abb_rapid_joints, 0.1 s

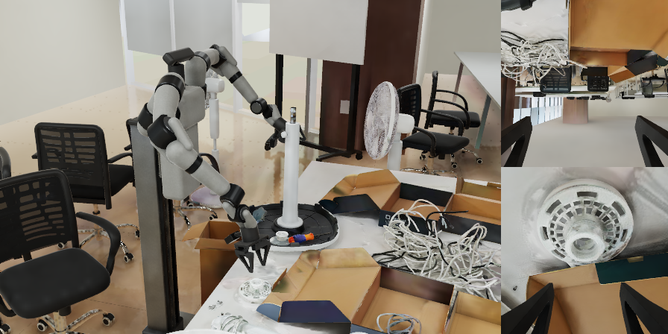R joints -55 58 -86 -88 -58 -14 -36, 399 -302 103, 25 -11 -96, 40 92 0, 56. L joints -82 93 -112 -102 -96 14 5, 352 416 309, 82 -7 -57, 8 100 0, 89. Camera 860 -1661 965, -31 89 -34, 94 33 0
T_ROB_R: MoveAbsJ [-55.3,57.8,-86.1,-88.4,-58.3,-13.8,-35.5], vmax, fine, tool0;
T_ROB_R: g_MoveTo 56.1;
T_ROB_L: MoveAbsJ [-81.5,92.9,-112.4,-101.8,-96.3,13.9,4.5], vmax, fine, tool0;
T_ROB_L: g_MoveTo 88.6;

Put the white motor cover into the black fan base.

T_ROB_R: MoveAbsJ [-50.3,53.5,-84.6,-81.9,-61.4,-12.7,-32.7], vmax, fine, tool0;
T_ROB_R: g_MoveTo 68.0;
T_ROB_L: g_MoveTo 89.9;
